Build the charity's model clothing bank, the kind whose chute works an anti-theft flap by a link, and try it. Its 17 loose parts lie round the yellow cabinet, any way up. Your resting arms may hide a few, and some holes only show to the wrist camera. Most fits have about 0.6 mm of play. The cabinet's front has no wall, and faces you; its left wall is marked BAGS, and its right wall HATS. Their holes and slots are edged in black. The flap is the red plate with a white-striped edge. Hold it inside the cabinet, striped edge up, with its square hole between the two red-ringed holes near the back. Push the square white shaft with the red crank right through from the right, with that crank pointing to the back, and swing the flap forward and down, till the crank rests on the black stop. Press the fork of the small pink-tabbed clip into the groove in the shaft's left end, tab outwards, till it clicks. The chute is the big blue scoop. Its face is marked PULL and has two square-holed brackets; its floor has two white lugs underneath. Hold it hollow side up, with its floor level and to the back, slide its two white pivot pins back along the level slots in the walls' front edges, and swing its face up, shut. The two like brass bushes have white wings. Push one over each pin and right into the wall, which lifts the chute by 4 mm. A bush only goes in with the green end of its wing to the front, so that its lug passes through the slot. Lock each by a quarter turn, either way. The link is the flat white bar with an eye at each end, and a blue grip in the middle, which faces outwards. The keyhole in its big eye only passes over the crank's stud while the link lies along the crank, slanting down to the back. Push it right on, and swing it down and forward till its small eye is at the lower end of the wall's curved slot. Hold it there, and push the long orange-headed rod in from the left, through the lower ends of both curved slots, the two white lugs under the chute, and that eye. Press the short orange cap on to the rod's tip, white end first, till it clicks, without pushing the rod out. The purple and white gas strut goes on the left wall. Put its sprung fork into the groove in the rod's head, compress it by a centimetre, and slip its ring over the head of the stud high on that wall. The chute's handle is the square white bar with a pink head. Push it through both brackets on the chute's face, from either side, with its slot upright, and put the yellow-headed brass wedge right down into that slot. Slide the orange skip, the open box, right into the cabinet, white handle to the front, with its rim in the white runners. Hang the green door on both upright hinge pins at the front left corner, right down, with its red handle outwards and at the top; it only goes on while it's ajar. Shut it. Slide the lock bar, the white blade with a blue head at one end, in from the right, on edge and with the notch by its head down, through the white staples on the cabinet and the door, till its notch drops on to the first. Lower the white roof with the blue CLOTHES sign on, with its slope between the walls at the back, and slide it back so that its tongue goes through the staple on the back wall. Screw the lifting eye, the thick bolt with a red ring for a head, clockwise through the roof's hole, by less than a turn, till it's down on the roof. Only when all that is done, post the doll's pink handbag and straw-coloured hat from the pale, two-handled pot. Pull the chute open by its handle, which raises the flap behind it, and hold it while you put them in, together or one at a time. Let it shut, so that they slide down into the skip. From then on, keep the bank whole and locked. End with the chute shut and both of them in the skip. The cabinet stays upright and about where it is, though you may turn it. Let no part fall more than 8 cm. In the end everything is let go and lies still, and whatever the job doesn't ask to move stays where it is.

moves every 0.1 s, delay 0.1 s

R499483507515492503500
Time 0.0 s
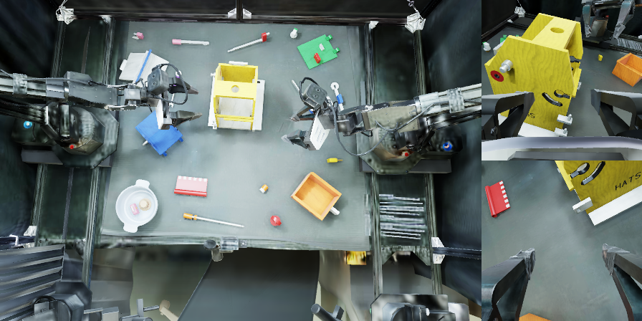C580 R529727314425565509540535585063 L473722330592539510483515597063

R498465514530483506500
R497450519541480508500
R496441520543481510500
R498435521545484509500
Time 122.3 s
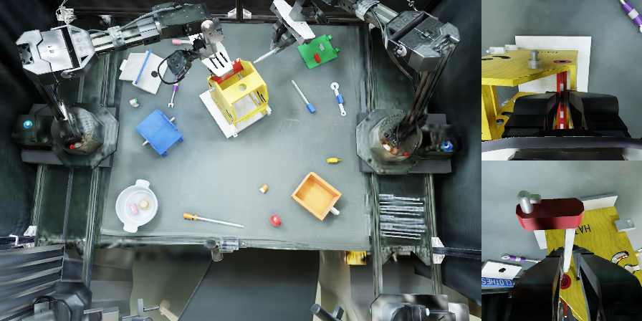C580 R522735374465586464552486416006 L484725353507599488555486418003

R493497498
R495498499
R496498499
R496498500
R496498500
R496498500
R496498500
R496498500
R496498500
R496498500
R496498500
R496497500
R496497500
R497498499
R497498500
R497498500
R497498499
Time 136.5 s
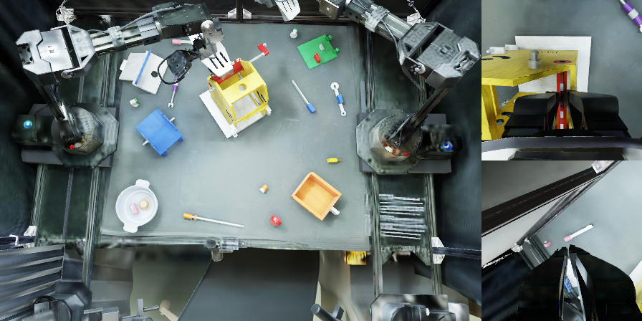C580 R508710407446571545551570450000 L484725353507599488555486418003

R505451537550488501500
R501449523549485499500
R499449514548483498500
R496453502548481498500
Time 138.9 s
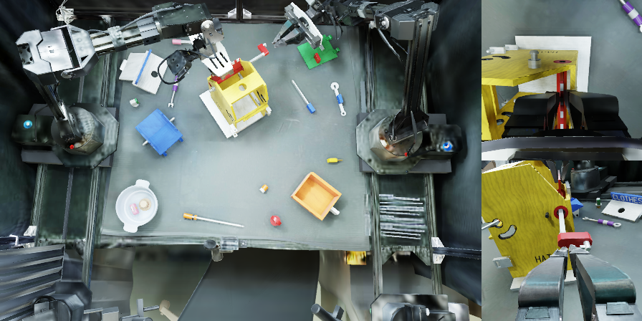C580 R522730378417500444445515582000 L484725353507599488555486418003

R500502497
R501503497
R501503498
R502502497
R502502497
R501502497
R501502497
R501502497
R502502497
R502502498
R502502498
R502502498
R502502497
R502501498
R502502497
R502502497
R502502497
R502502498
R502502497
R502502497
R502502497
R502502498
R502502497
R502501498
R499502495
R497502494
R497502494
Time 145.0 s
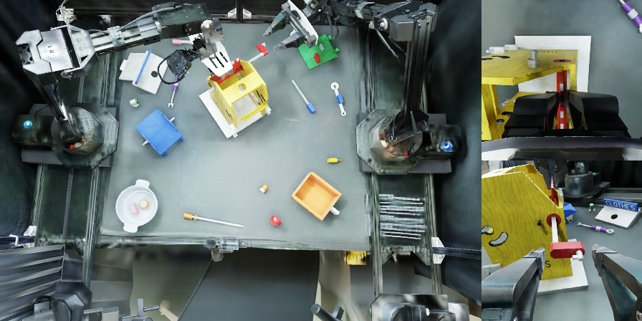C580 R517727380415499448448510585049 L484725353507599488555486418003

R470436513515510511508
R469432509514511512500
R470430508515512512500
R473428506515513513500
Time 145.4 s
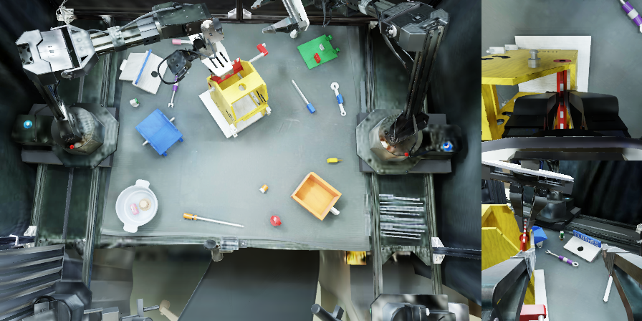C580 R507706385409496459459490591062 L484725353507599488555486418003

R475427505514514513500
R478425504513515514500
R481424503513516514500
R486423501512517515500
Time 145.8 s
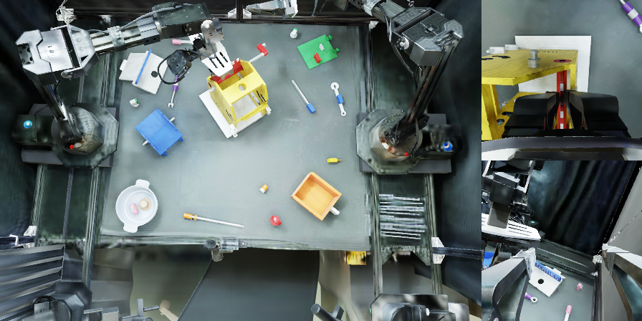C580 R498682387404487473478470593062 L484725353507599488555486418003

R489423500511517514500
R493422499510519514500
R497422499509520514500
R504423498507523513500
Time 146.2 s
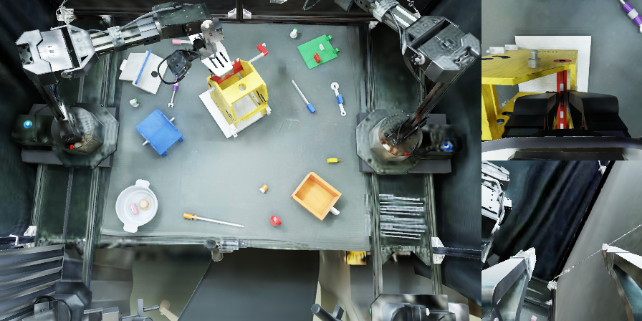C580 R493656387404473492505456590062 L484725353507599488555486418003

R509424498505525511500
R518433495501530506500
R525441495498533501500
R528473488494532488500
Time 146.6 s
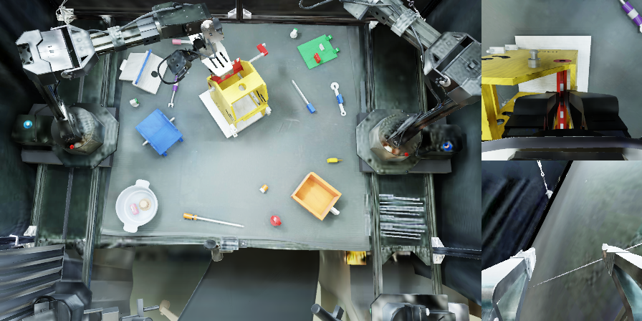C580 R496629386410462521539452578062 L484725353507599488555486418003

R527505484489530477500
R519539477490519468500
R510558474491509466500
R503550480492500475500
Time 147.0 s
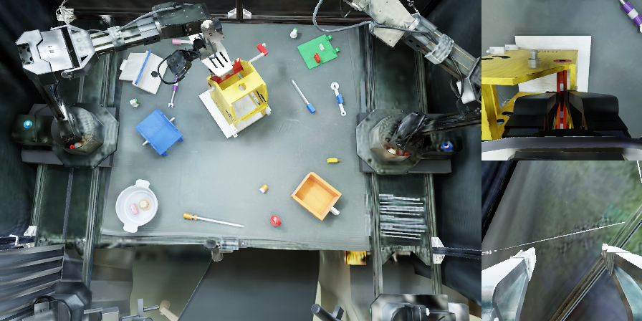C580 R505629380415487552549444567062 L484725353507599488555486418003

R500553476492494476500
R499561471494491473500
R497570464497487469500
R497572462499484469500
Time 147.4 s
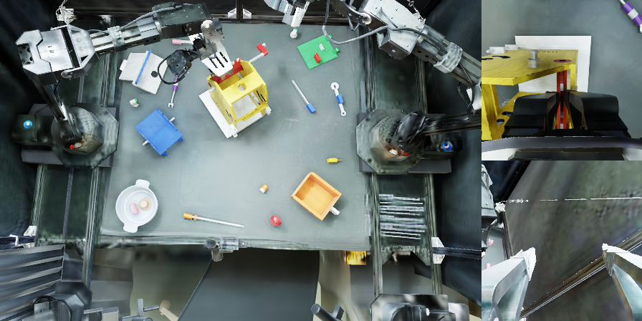C580 R505647370413518546524435572062 L484725353507599488555486418003

R497572464501482470500
R498573466501481471500
R496576471502481473500
R494580475503480473500
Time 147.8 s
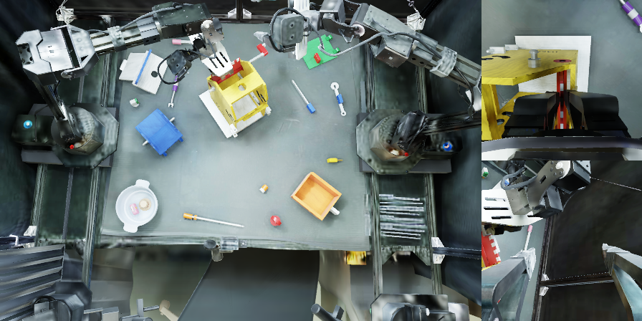C580 R504669357417547528484431570062 L484725353507599488555486418003

R492583482504481475500
R492583489504481477500
R493572497503486482500
R495559503503491486500
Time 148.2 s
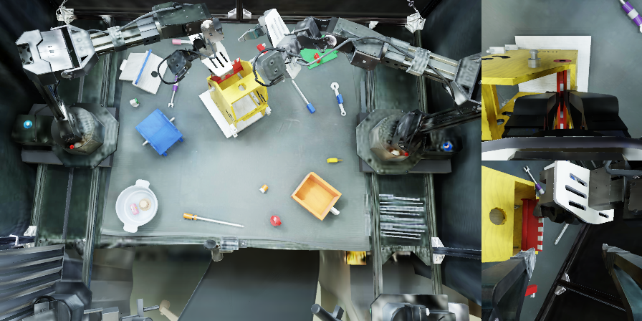C580 R500694351427568513450435558062 L484725353507599488555486418003

R499538503501496492500
R501522503500499496500
R503512503
R503511503
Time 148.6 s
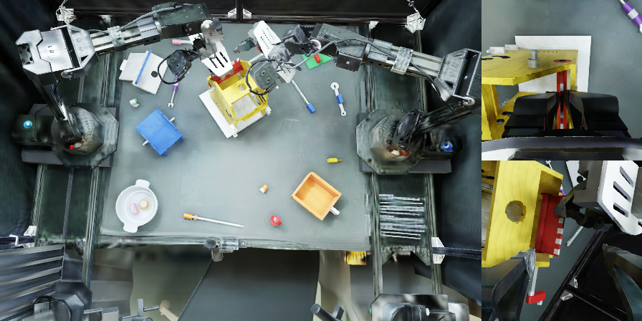C580 R499704351432573510442438553062 L484725353507599488555486418003

R502510503
R503511503
R503510503
R503510504
R503509503
R502510503
R502510503
R503509503
R503509504
R503509504
R503509503
R503509503
R502507503
R502507503
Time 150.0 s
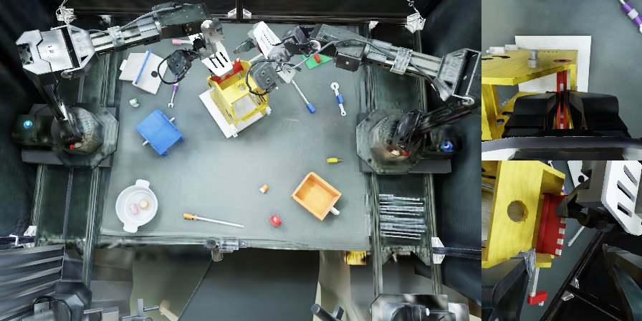C580 R499705351432573510442439553062 L484725353507599488555486418003

R502507503
R503507503
R503507503
R502507503
R502506503
R502506503
R502505503
R504489503502501503460
R505472501503501507460
R512451502505502512460
R518439502506503514471
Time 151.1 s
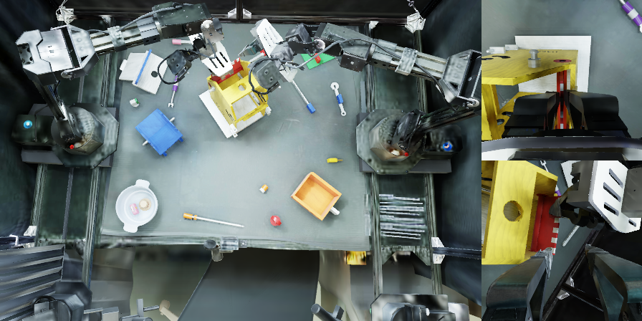C580 R500699351429569511445435552024 L484725353507599488555486418003

R524433502507504516484
R528435501507505516500
R533438502507506517500
R536442501507506516500
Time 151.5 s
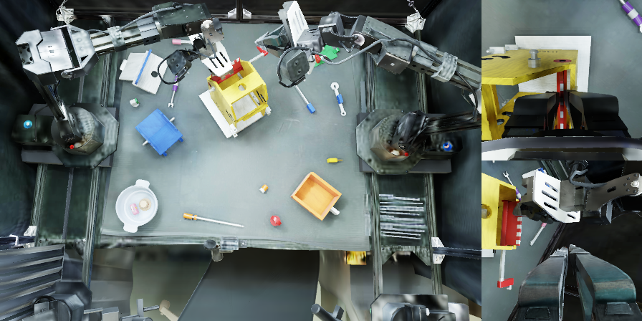C580 R508674349417552519461421547000 L484725353507599488555486418003

R540445502507507516500
R542447502507508517500
R546453505506510518500
R547459508506512519500
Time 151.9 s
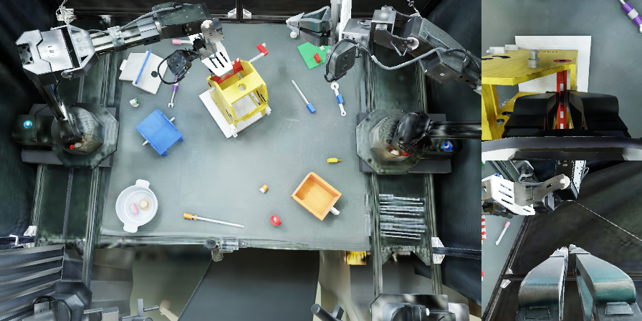C580 R522652348409530529483411542000 L484725353507599488555486418003

R548467522505518522500
R546474531505521524500
R520490549505520522500
R494502561506517520500
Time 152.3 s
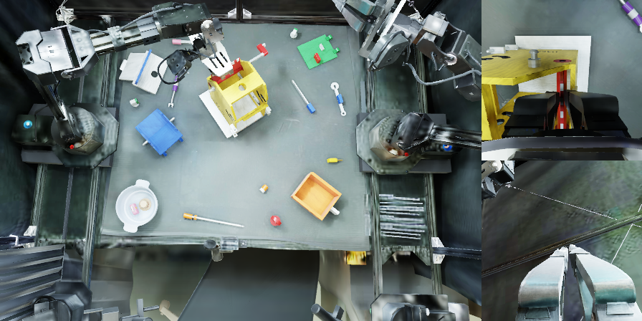C580 R540637354412501548519409536000 L484725353507599488555486418003

R469511563504507516500
R461513554504501512500
R467513534503496506500
R462522529502489502500
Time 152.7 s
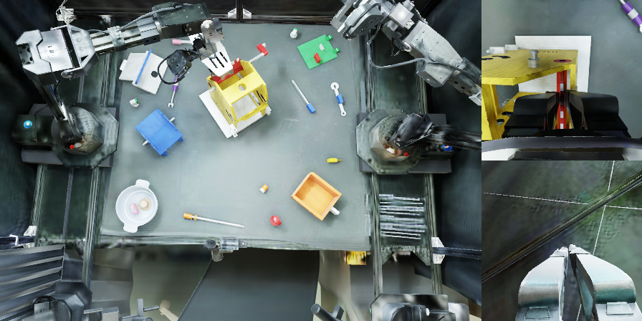C580 R532637372419480555542414530000 L484725353507599488555486418003

R453530530500482502500
R451541530496478500500
R454550527493476498500
R461557520489475496500
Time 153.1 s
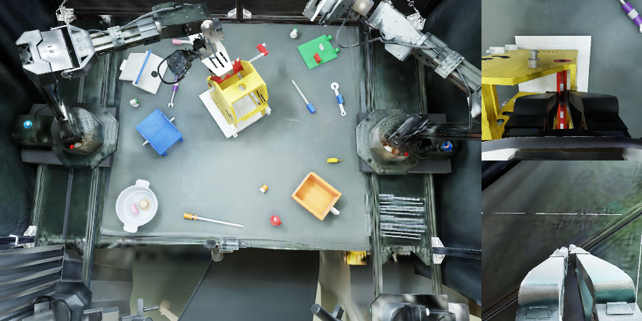C580 R517648381410479537537417542000 L484725353507599488555486418003

R469562517486475495500
R479567513483475493500
R486569510481476492500
R495571507478477491500
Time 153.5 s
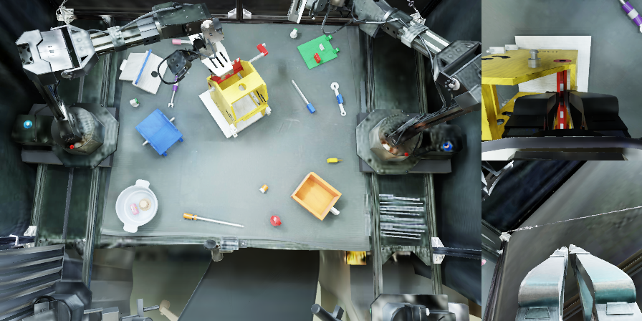C580 R506670386401489510515426565000 L484725353507599488555486418003

R501570503477477490500
R509571500475478489500
R515570497473479489500
R521568493471479489500
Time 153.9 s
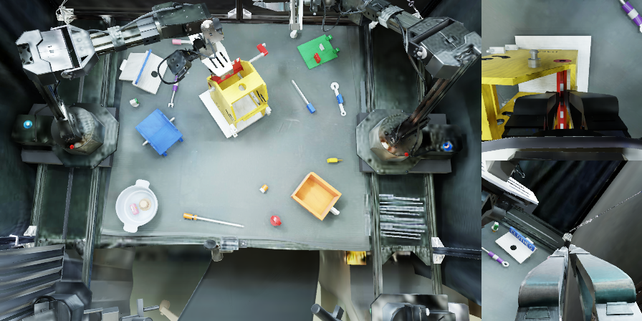C580 R506696386401501483485449585000 L484725353507599488555486418003

R526566490470479489500
R531561487470480488500
R534558485469480488500
R531547485473483490500
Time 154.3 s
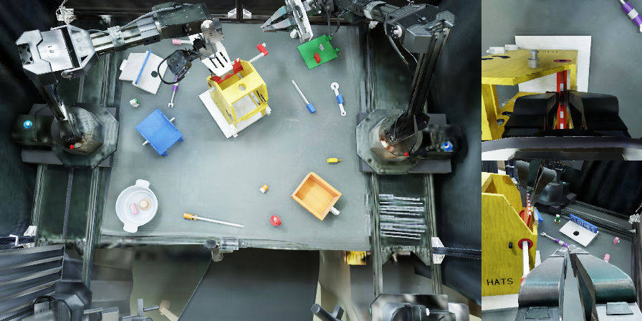C580 R514719381409503458458487590000 L484725353507599488555486418003

R526538484477486492500
R512520487487492495500
R502508492494497498500
R499501497
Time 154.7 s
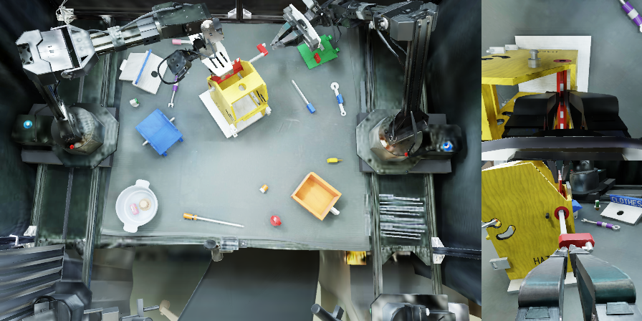C580 R520731377416499445446513583000 L484725353507599488555486418003

R500500498
hold
R500500498
R500499498
R500500498
R500500498
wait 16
R501500503
R502500505500502499500
R502500505
R502500504
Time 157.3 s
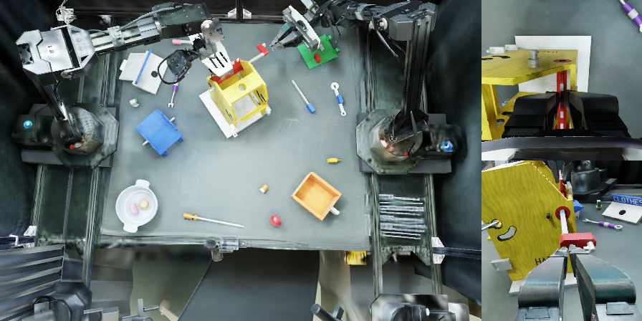C580 R520731376416499445445514583000 L484725353507599488555486418003

R502498504
R502499504
R501498504
R501498503
R502498504
R501498503
R501498503
R502499504
R501498504
R501498503
R501498504
R502498504
R501498503
R501498504
R501498504
R502498504
R502498504
R502499504
R501498504
R501498504
R501498504
R501498504
R501498504
R499498502
R496498500
R496498499
R495498498
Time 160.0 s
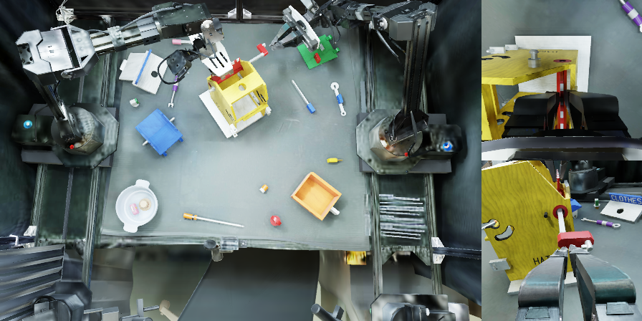C580 R520731377416499446447515583000 L484725353507599488555486418003

R493498495
R493498495
R492497494
R492497494
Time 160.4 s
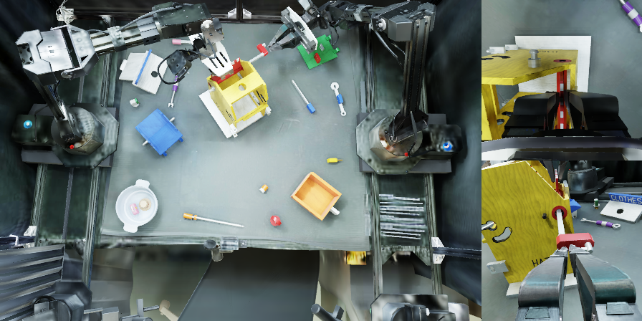C580 R518732376416499447447515583000 L484725353507599488555486418003

R493497495
R494496495
R492496495
R493496495
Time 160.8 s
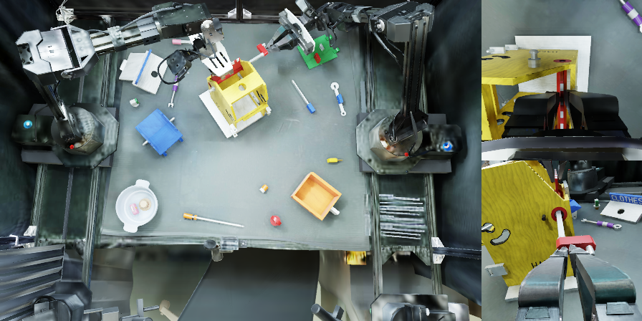C580 R517732375415499447447516584000 L484725353507599488555486418003

R492496493
R491496492
R492496494
R492496493
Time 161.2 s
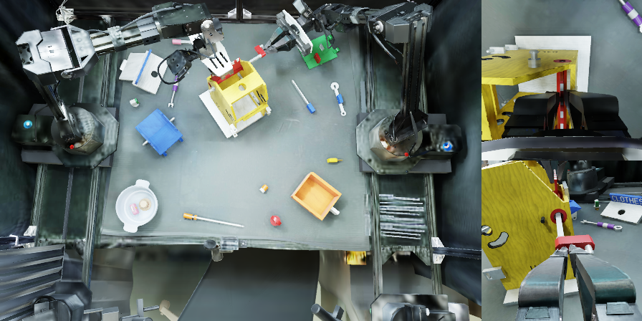C580 R515732374415499447447516584000 L484725353507599488555486418003

R492495494
R492496494
R492496493
R491495493
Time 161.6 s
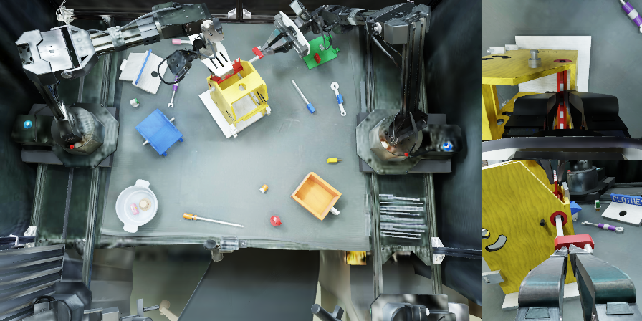C580 R513732372415499447447516584000 L484725353507599488555486418003

R492495493
R492494493
R492496493
R493496495
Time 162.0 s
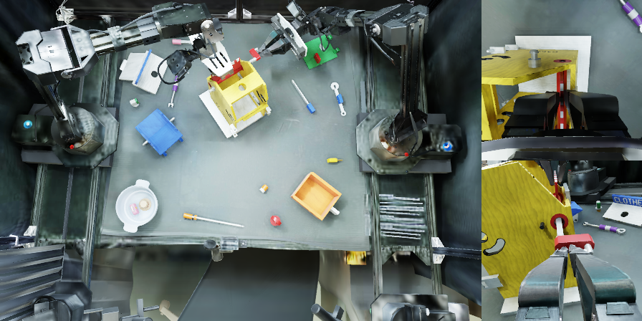C580 R511732371415499447447516583000 L484725353507599488555486418003

R492495494
R492495494
R493495494
R492495494
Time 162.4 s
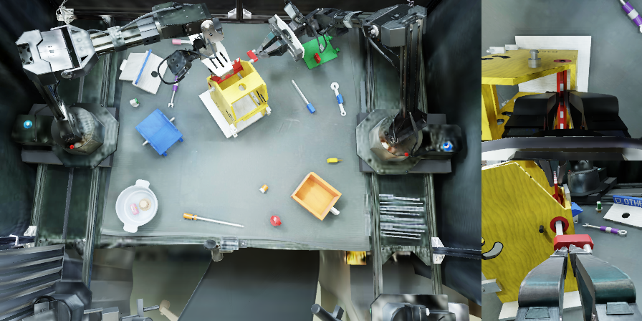C580 R509732370415499447447516583000 L484725353507599488555486418003

R492495494
R493495494
R493496494
R492496494
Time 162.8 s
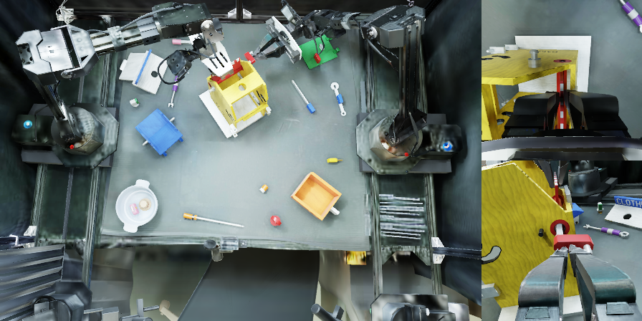C580 R507732369415499447447516583000 L484725353507599488555486418003

R492495493
R495496495
R497496498
R498495498
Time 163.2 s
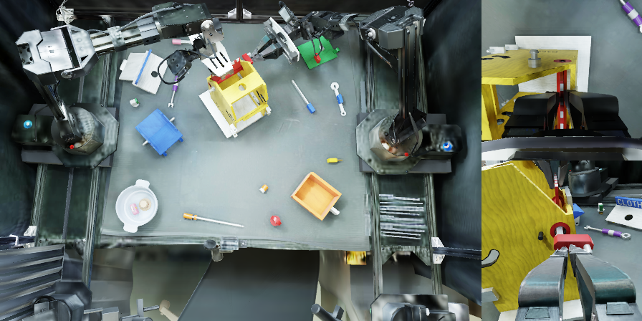C580 R505732367415499447447516583000 L484725353507599488555486418003

R498496498
R498495498
R498495498
R498495498
R498495498
R498496497
R498495497
R498495498
R498495498
R498496498
R498495497
R498495498
R498495498
R498495498
R498495498
R498495498
R498496498
R498495498
R498494499
R498495498
R498495498
R498496498
R498495498 L500500499
R497495498 L501500499499499501498
R497495497 L501499499
R497496498 L502498499498499502498
R497496497 L502497500498500502498
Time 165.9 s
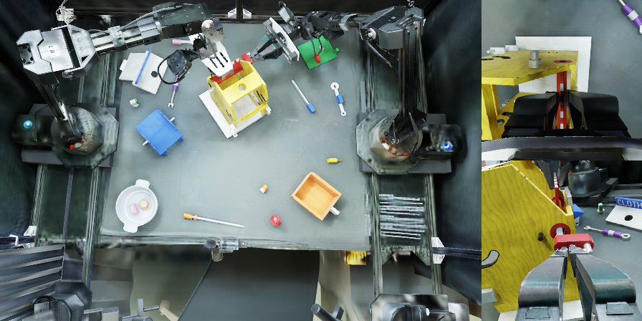C580 R505732367415499447447516583000 L484725353506599487556486418003

R497496498 L501498501498501502498
R497496497 L501498501
R497496497 L500498502500503500498
R497495497 L500499502500503499498
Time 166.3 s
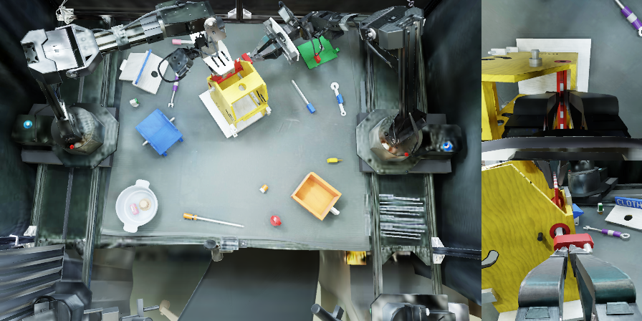C580 R505732367415499447448516584000 L484725353504599486555486418003

R497496497 L500500501501503498498
R497496497 L500500501501502498498
R497496497 L499501501502502497498
R497497497 L499501501502501497498
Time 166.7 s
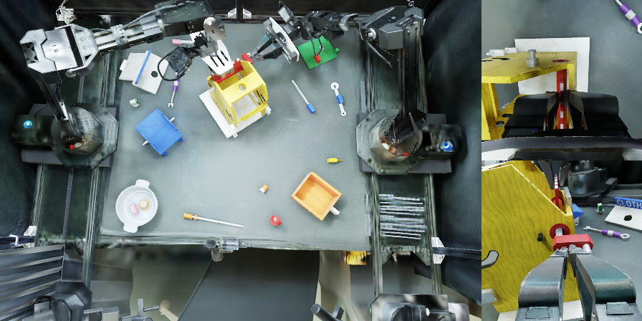C580 R505732367415499447448516584000 L484725353504599486553486417003

R497497497 L499501499502501497498
R497497496 L499501499502500497498
R497497497 L499501499502499497498
R497497497 L500501498502498498498
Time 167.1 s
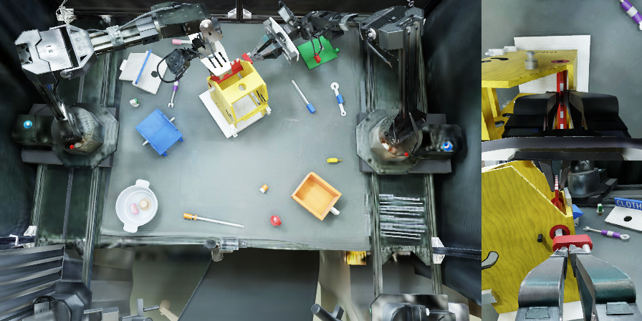C580 R505732367415499447448516584000 L484726353508599488553485416003

R498497497 L500501498501497499498
R497498497 L501501497501497500498
R497497496 L501500497501497500498
R497498496 L502499498500497501498
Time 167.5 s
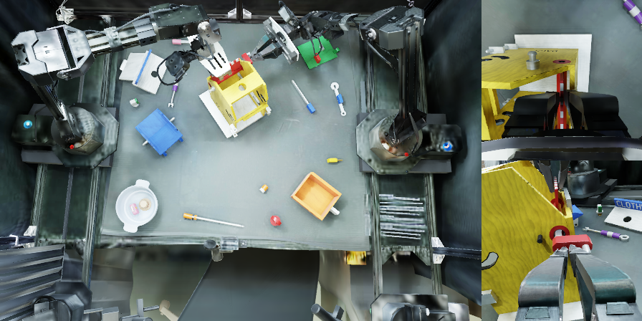C580 R505732368415499447448515584000 L484726353509599489555486418003

R497498496 L502499498499496501498
R497499496 L502498498499497502498
R497499495 L503498499499498503498
R498498496 L503498499498499502498
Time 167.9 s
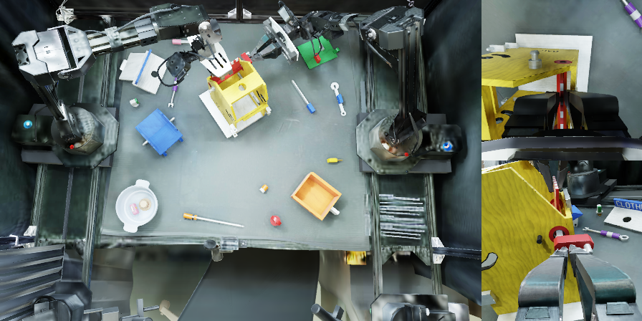C580 R504732368415499447448515584000 L484725353508599488557486419003

R498498496 L503498499498500502498
R498497497 L503497500498500502498
R498498496 L503497500498501502498
R498498497 L502497501498502501498
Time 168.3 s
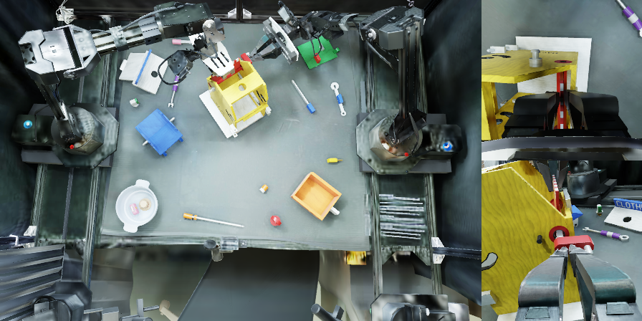C580 R504732367415499447448515584000 L484725353504599487558487419003

R498498497 L501498502499503501498
R498498496 L501498502500503499498
R498498496 L501498501501503498498
R497498496 L500499502501501497498
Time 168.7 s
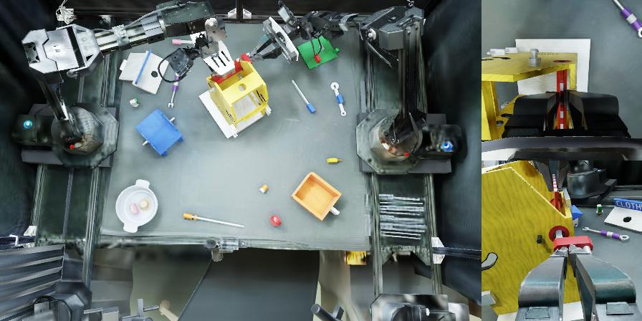C580 R504732367415499447448515584000 L484725353503599486556487418003

R497498496 L500500501501501497498
R497498496 L500499500502500497498
R497498496 L501499500502499497498
R497498496
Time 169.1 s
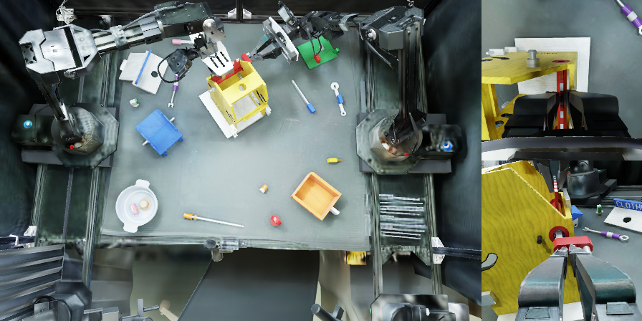C580 R504732367415499447448515584000 L484725353505599487555486418003

R498499496
R498498496 L501498500
R498498497
R498498497
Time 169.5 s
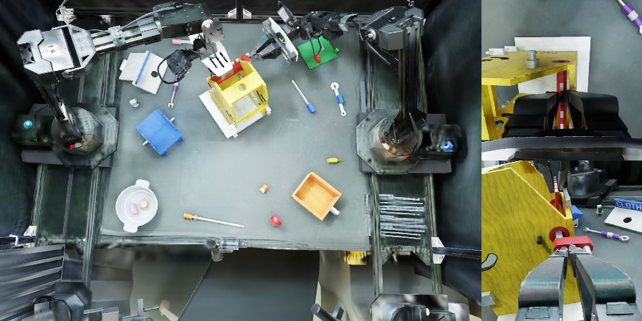C580 R504732367415499447448515584000 L484726353506599487555486418003

R499499497
R498499497 L501497500
R498499497 L501498500
R499498497
R499498497
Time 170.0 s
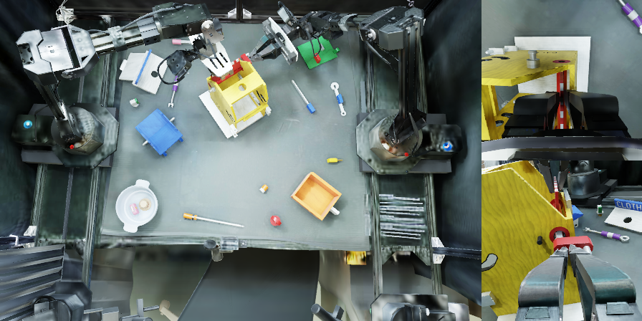C580 R504732367415499447448515584000 L484725353506599488555486418003

R499499498
hold
R501500502
R501499503
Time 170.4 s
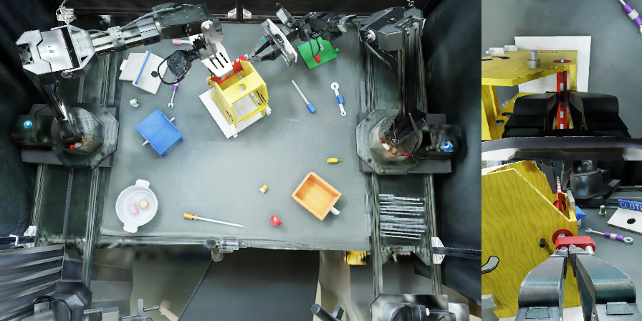C580 R503731366416499446447515583000 L484725353506599488555486418003

R501499503
R501499503
R501499503
R501500503
R501499503
R501499503
R501499503
R501499503
R501499503
R501499503
R501499503
R500499502
R499500501
R498500500
R497500500
R498499499
R498499499
R498500499
hold
R498499499
R498499499
R498499499
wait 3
